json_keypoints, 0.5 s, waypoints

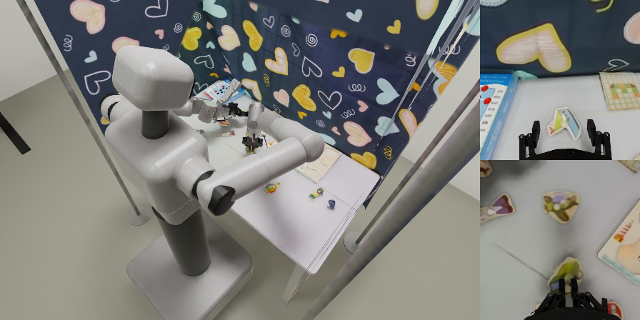R 421 16 53, 15 17 -97, 63 -78 -4, 8. L 554 210 61, 85 3 -53, 2 -100 -3, 69. Camera -247 -557 1118, 43 42 -80, 70 -72 0
{"right": {"points": [402.7, -5.0, 169.4, 411.8, 27.0, 53.2, 429.6, 4.9, 52.0]}, "left": {"points": [452.7, 206.4, 124.5, 555.2, 166.0, 59.4, 553.5, 254.8, 62.3]}}

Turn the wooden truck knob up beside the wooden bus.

{"right": {"points": [397.9, 0.2, 165.2, 411.3, 25.6, 48.3, 424.1, 10.3, 48.1]}, "left": {"points": [457.5, 204.6, 127.7, 559.3, 165.2, 60.6, 554.5, 255.1, 60.9]}}
